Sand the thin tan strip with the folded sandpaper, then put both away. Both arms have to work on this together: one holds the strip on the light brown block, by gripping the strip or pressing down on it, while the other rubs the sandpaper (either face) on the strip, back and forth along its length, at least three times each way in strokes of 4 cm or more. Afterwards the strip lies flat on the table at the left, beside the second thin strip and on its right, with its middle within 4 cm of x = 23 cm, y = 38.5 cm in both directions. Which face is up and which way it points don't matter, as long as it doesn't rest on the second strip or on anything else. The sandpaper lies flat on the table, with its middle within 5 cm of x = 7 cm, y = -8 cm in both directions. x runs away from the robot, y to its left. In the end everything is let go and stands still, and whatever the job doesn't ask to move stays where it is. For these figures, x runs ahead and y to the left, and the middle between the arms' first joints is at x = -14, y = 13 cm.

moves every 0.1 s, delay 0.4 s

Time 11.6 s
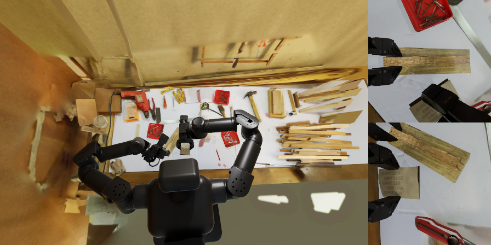C573 R496797297498595470600500491059e578714305 L465803291513598517583498444021e374728264

R482500507500509500490e489522496 L497502502
R484503503499508501490 L497502502
R483505506499511501490 L497502502
R482504507499510501490 L497502502
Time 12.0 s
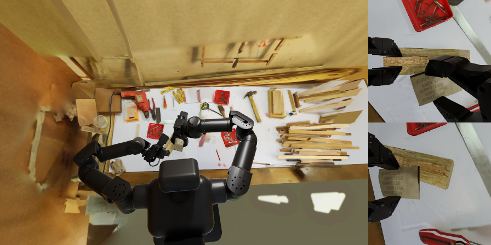C573 R486797303491596472594499466059e573720305 L465803291513598517583498444021e374728264

R489503503499505500490e491516495 L497502502
R492505502500504500490e493518494 L497502502e499495502
R492509500499505501490 L497502502e499494502
R493508500499504501490 L497502502
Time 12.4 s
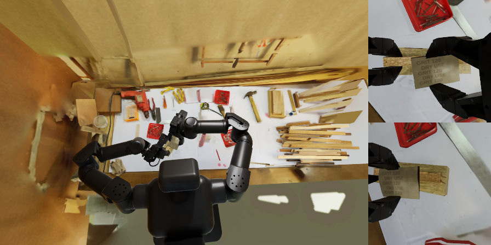C573 R480798306486595473589500454059e569726304 L465803291513598517583498444021e374727264

R494506501500503500490 L497502502
R494506501500503500490 L497502502
R494507500500503500490e495510496 L497502502
R495507500499503500490e496511495 L497502502
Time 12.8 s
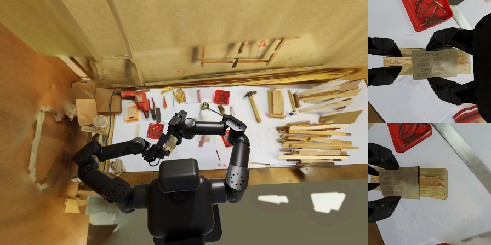C573 R477800307484595473586500449059e567731303 L465803291513598516583498444021e374726264

R495505498 L497502502
R497503499 L497502502
R498501499 L497502502
R498501499 L497502502
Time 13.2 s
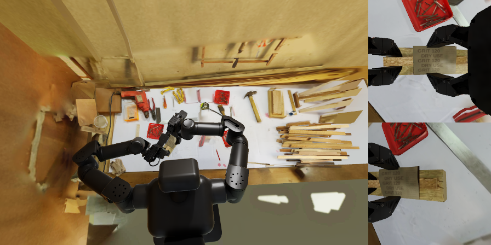C573 R476802308484595474584500445059e565733302 L465803291513598516583498444021e374726265

R499501499 L497502502
L497502502
L497502502
L497502502
L497502502
R506500505500501500490 L497502502
R512501511501502500490 L497502502
R519503521 L497502502
R522504527 L497502502
R518505524 L497502502
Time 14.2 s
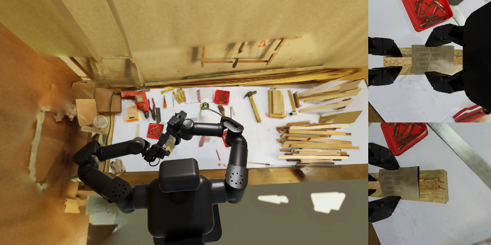C573 R475803309483595474583500445059e565734302 L465803291513598516583498444021e374726265

R516505521e506502497 L497502502
R516505520e506503496 L497502502
R509505509 L497502502
R500505496 L497502502
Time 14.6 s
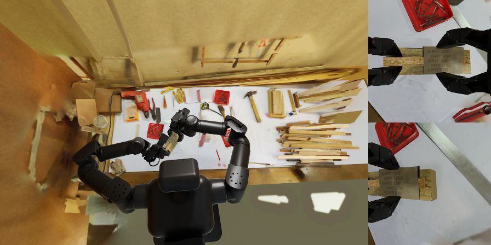C573 R481803316482595474583501445059e569733301 L465803291513598517583498444021e374726265

R491505481 L497502502
R482504469 L497502502
R484504470 L497502502
R489503476498498500490 L497502502
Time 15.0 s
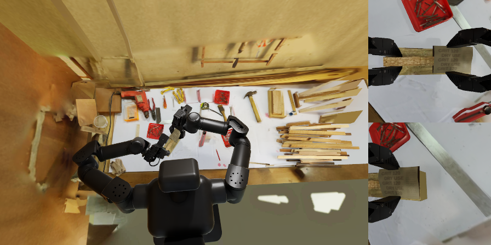C573 R483803319482595475582501443059e569734301 L465803291513598517583498444021e374726265

R491503480 L497502502
R498503489 L497502502
R507503503 L497502502
R518503518 L497502502
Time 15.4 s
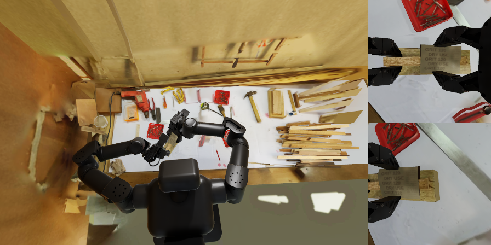C573 R478803312482596476582501443059e567735300 L465803291513598517583498444021e374726265

R525503530 L497502502
R521504527 L497502502
R517504522 L497502502
R516504520 L497502501
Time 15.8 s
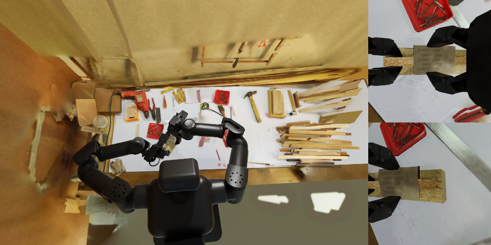C573 R477803310482595474584501445059e567735300 L465803291513598517583498444021e374726265

R510503510 L497502501
R501504497 L497502501
R490504481 L497502501
R482503470 L497502501
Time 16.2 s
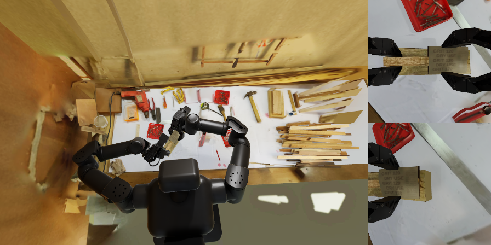C573 R482803318482595474584501445059e569734301 L465803291513598517583499444021e374726265

R484503471 L497502501
R489503477 L497502501
R491503481 L497502501
R498503490 L497502501
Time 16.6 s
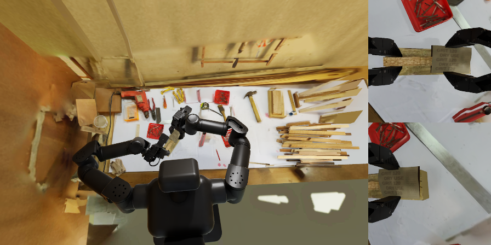C573 R479803315482595476582501442059e568734301 L465803291513598517583499444021e374726265

R508503504 L497502501
R518503519 L497502501
R525504531 L497502501
R521504527 L497502501
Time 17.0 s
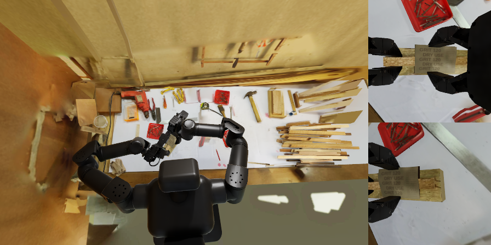C573 R476803309482595476583501444059e566735300 L465803291513598517583499444021e374726265

R517504522 L497502501
R517504520 L497502501
R510503510 L497502501
R501503497 L497502501
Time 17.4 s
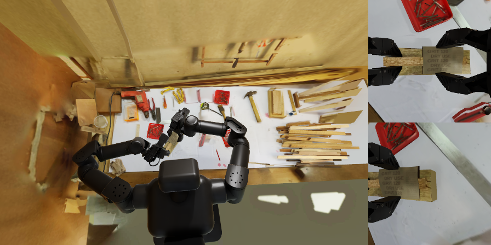C573 R481803316482595474583501445059e568734301 L465803292513598517583499444021e374726265

R490504481 L497502501
R481504470 L497502501
R484503471 L497502501
R489503477 L497502501
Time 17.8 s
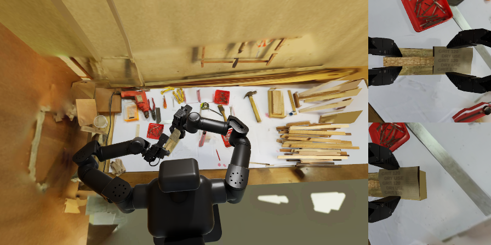C573 R483803319482595475582501443059e569734301 L465803292513598517583499444021e374726265

R491503481 L497502501
R497503490 L497502501
R507503504 L497502501
R518503519 L497502501
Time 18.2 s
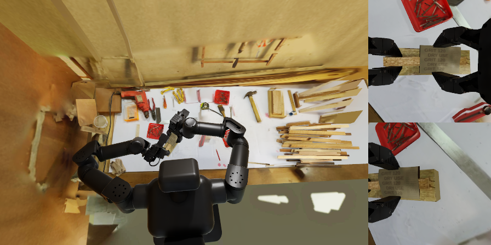C573 R477803312482595476582501443059e567735300 L465803292513598517583499444021e374726265

R525503531 L497502501
R521504527 L497502501
R517504521 L497502501
R516504520 L497502501
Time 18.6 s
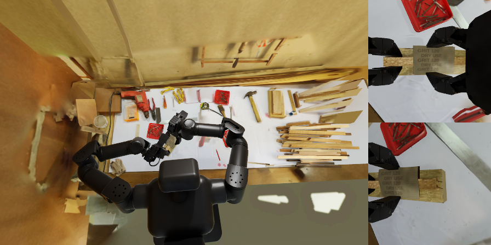C573 R477803310482595474584501446059e567735300 L465803292513598517583499444021e374726265

R510504510 L497502501
R501504497 L497502501
R493504486 L497502501
R489503480 L497502501
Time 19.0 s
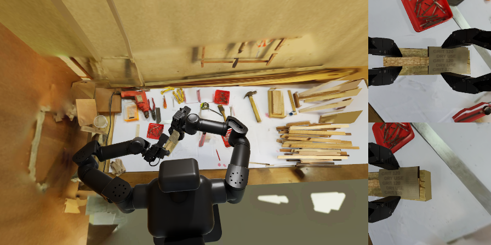C573 R482803318482595474584501445059e569734301 L465803292513598517583499444021e374726265

R488503477 L497502501
R491503481 L497502501
R493503484 L497502501
R495503486 L497502501
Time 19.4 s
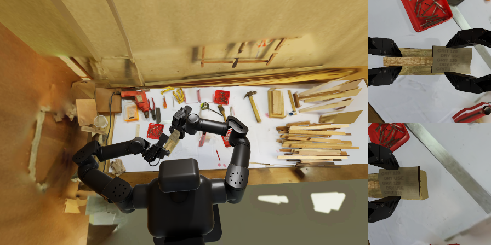C573 R481803316482595476582501443059e569734301 L465803292513598517583499444021e374726265

R496503488 L497502501
R496504489 L497502501
R496504489 L497502501
R496503488 L497502501
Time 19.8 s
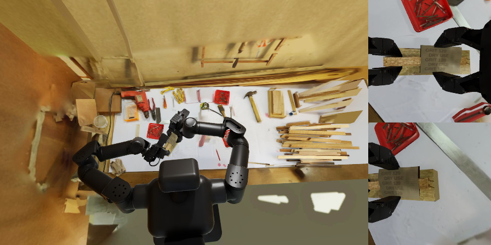C573 R478803312482595476582501443059e567735300 L465803292513598517583499444021e374726265

R496503488 L497502501
R498503490 L497502501
R500503493 L497502501
R501503494 L497502501
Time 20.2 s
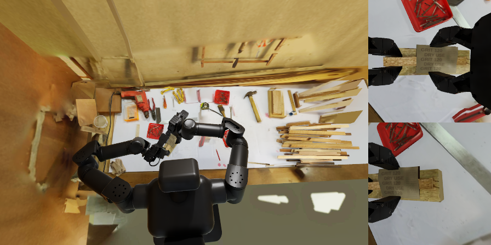C573 R476803310482595476582501443059e566736300 L465803292513598517583499444021e374726265

R501503495 L497502501
R500500500500500500490 L497502501
L497502501
L497502501
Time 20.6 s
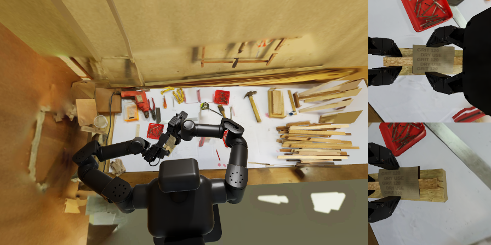C573 R475803309482595476582501443059e566736300 L465803292513598517583499444021e374726264

L497502501
L497502501
L497502501
L497502501
L497502501
L497502501
L497502501
L497502501
L497502501
R501493499 L497502501
R502486499 L497502501
R508480498 L496495501500497501490
R514478497 L495488502501494501490
R524487492500497500490 L490487502501493500490
R531495489500494500490 L483490504500492499490
R534500487500493500490 L480492505500491500490
R534500486500493500490 L479494505501491500490
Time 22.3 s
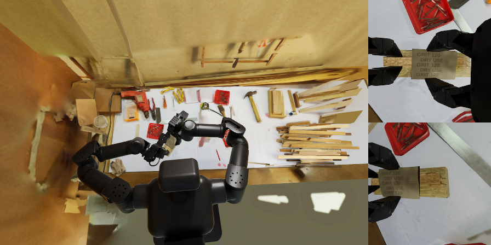C573 R478797307482595475582501443059e569734300 L464801292511598517585500448021e373725263

R535500486500493500490e532489489 L477496504501491500490
R534500486500493500490e531488489 L475497504500491500490
R534499487500493499490 L476498505500492499490
R534499487500493499490 L475499505500491499490
